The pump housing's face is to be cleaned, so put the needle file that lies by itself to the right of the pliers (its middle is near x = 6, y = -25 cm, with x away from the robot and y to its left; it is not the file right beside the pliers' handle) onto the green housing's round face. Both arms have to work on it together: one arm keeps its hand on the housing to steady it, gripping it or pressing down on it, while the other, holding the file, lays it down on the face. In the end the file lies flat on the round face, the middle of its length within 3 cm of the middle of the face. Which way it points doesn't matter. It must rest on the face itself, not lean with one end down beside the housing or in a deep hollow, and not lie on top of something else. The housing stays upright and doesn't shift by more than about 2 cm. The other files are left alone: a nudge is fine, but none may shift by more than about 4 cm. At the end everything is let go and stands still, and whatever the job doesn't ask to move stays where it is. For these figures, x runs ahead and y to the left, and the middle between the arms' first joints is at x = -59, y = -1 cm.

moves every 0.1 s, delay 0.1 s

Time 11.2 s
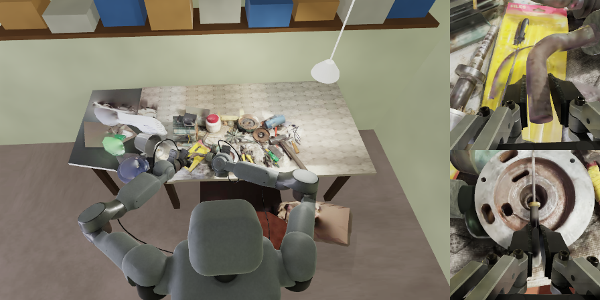C555 R503809446507584553599501485013e581736368 L455814454530571564590500457021e382739332

R500501499500500500517
R499499499500500500505
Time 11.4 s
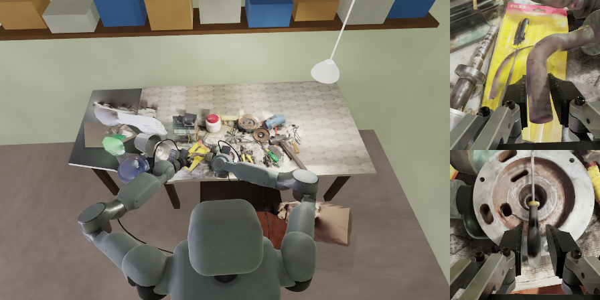C555 R503810445508584553599501485029e581736368 L455814454530571564590500457021e382739332

hold
hold
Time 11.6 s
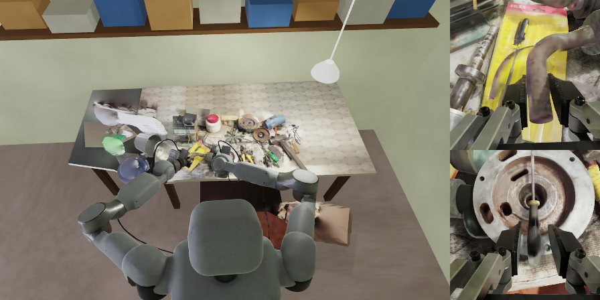C555 R503810445508584553599501485030e581736368 L455814454530571564590500457021e382739332

hold
R500496499
R500493497
R499485493 L500499499500500500527
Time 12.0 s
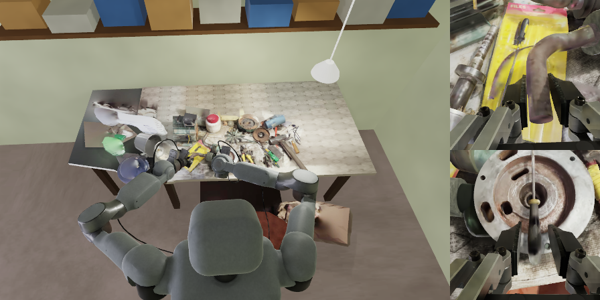C555 R503808444508584553599500485030e582735368 L455814454530571564590500457021e382739332

R499478491e505481504 L500498498500500500527
R497471488e505475506 L496490492500499500524e492486497
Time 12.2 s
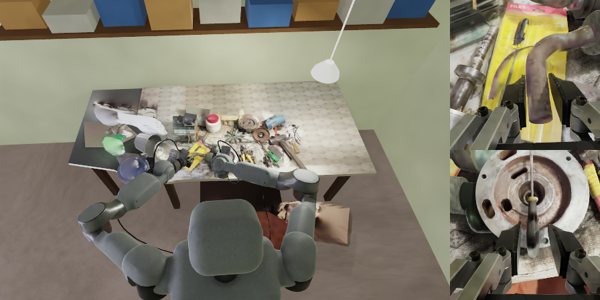C555 R502804442508585553599501484030e582731369 L456813453531571563590500457042e382738332

R498467487 L491482487500499500508e487480492
R497468485 L486471483
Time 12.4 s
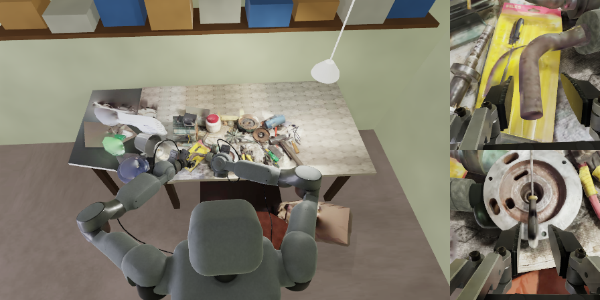C555 R502798439508585553599500485030e583728370 L455809450531571563590500457046e379735330

R496468485 L486466480
R497475490e503470505 L489471483
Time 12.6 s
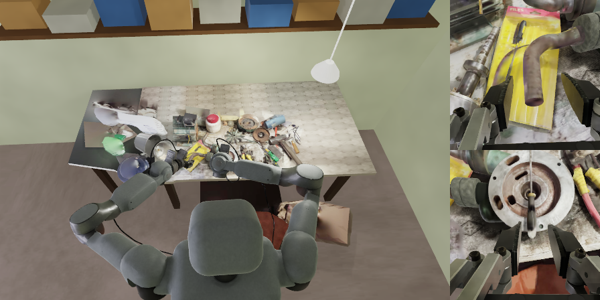C555 R502793436508585553599500485030e584725371 L453805447530572563590500457046e377732328

R498482494e502467505 L492476489
R502490499 L495488494
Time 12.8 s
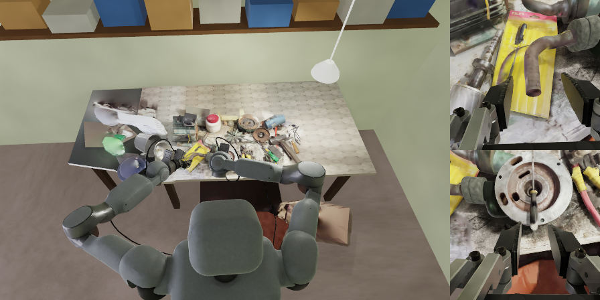C555 R501789435508584553599501485030e584719371 L452800444531571563590500456046e374730325

R501497500 L495494498e497491498
L496498500e498493500
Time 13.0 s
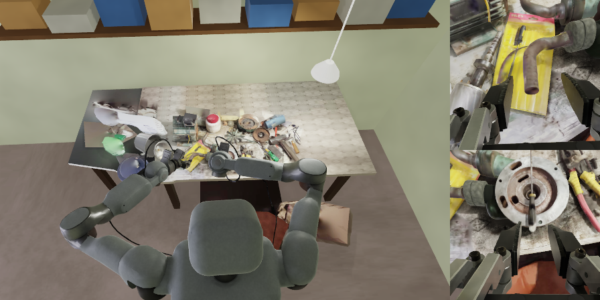C555 R501789435508584553599501485030e584718372 L452799444531571563590499456046e374729324

L494499500
L495499500
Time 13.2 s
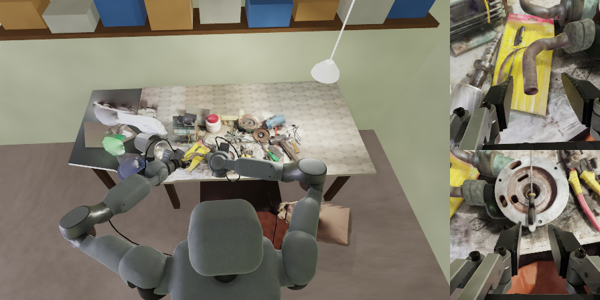C555 R501789435508584553599501485030e584718372 L452799444531571563590500456046e374728325

L495499501
L497499501
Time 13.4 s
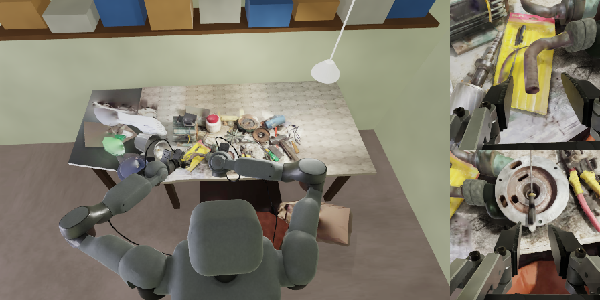C555 R501789435508584553599501485030e584718372 L451799444531571563590500457046e374728324

L498499500
L498499500
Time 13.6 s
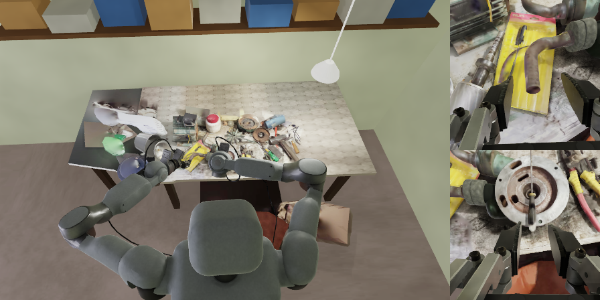C555 R501789435508584553599501485030e584718372 L451799444530571563590500457046e374728324

hold
hold
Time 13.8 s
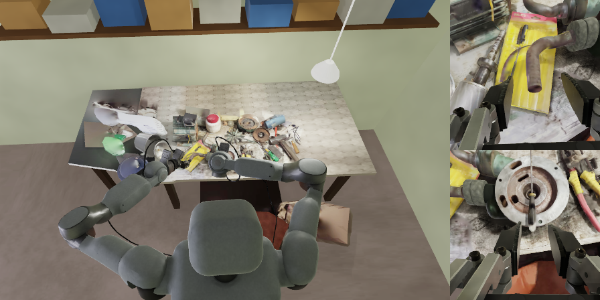C555 R501789435508584553599501485030e584718372 L451799444530571564590500457046e374728324

hold
hold
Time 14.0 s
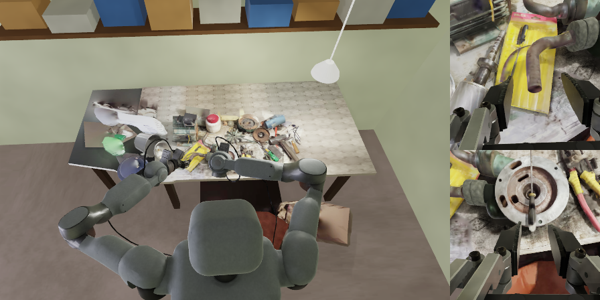C555 R501789435508584553599501485030e584718372 L451799444530571564590500457046e374728324

hold
hold
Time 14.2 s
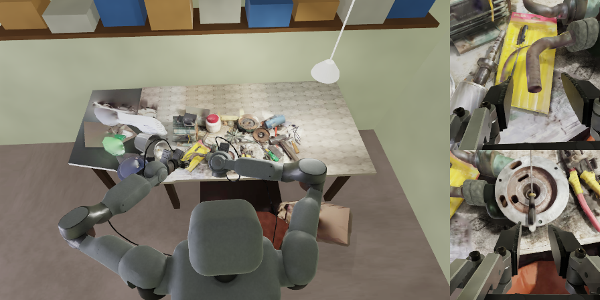C555 R501789435508584553599501485030e584718372 L451799444530571564590500457046e374728324

hold
hold
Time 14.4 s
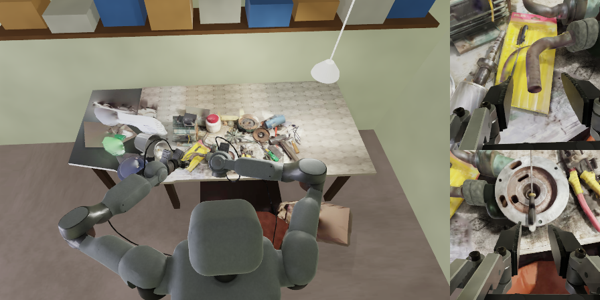C555 R501789435508584553599501485030e584718372 L451799444530571564590500457046e374728324

hold
hold
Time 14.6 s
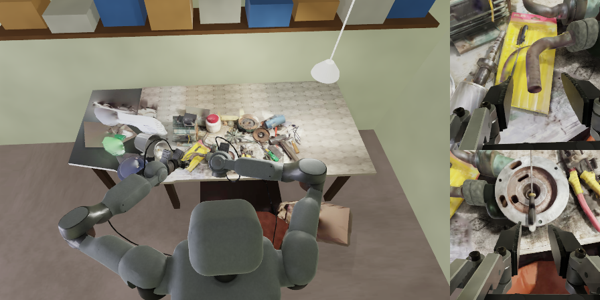C555 R501789435508584553599501485030e584718372 L451799444530571564590500457046e374728324

hold
hold
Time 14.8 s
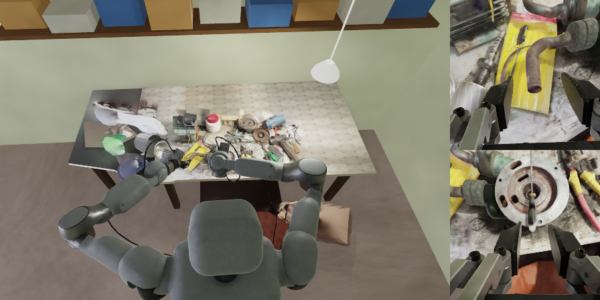C555 R501789435508584553599501485030e584718372 L451799444530571564590500457046e374728324

done
